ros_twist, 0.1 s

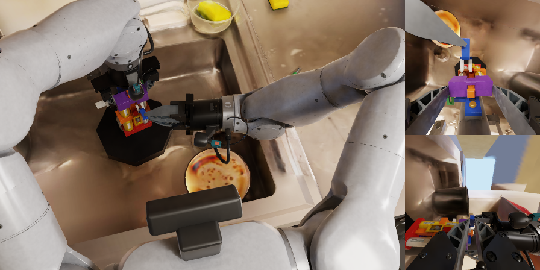R 374 40 325, 18 98 4, -1 -3 100, 7. L 448 76 310, 5 4 -100, -26 97 2, 73. Camera -71 19 1115, 43 -9 -90, -21 -98 0

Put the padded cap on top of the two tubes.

right_twist: {linear: {x: 0.024, y: 0.016, z: 0.006}, angular: {x: 0.00, y: -0.03, z: 0.04}}
right_gripper: {position: 0.000}
left_twist: {linear: {x: 0.000, y: 0.000, z: 0.000}, angular: {x: 0.00, y: 0.00, z: 0.00}}
left_gripper: {position: 0.032}
